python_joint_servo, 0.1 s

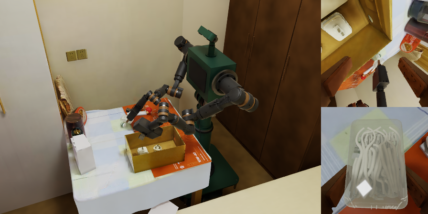R joints 136 -124 49 55 -24 -108 -97, 518 -125 60, 42 -34 -84, -65 -76 -1, 52. L joints -127 -121 84 -108 -9 120 -72, 535 198 185, 28 -62 -73, 75 -33 57, 54. Camera 873 1473 1270, -28 -78 -56, -94 34 0
right.servo_j([2.376, -2.167, 0.859, 0.956, -0.414, -1.876, -1.686])
right.gripper.move(0.052)
left.servo_j([-2.211, -2.108, 1.474, -1.880, -0.153, 2.100, -1.260])
left.gripper.move(0.054)

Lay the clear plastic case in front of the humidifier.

right.servo_j([2.430, -2.168, 0.866, 0.941, -0.385, -1.833, -1.742])
right.gripper.move(0.035)
left.servo_j([-2.208, -2.115, 1.476, -1.885, -0.153, 2.100, -1.261])
